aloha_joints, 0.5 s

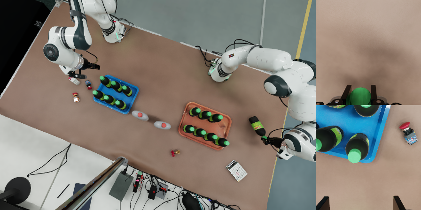R joints 25 -7 -7 -120 1 100 4, 424 -380 303, -23 -5 -97, 24 -97 0, 90. L joints 37 35 12 -95 -6 120 18, 411 1000 87, -15 -12 -98, 55 -84 2, 31. Camera 647 178 1193, -16 -5 -99, -36 93 1
[0.644, 0.616, 0.213, -1.666, -0.109, 2.092, 0.321, 0.35, 0.431, -0.126, -0.126, -2.101, 0.018, 1.737, 0.077, 1.00]

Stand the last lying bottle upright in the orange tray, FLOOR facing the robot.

[0.615, 0.327, 0.246, -1.920, -0.044, 2.104, 0.317, 0.00, 0.431, -0.126, -0.126, -2.101, 0.018, 1.737, 0.077, 1.00]
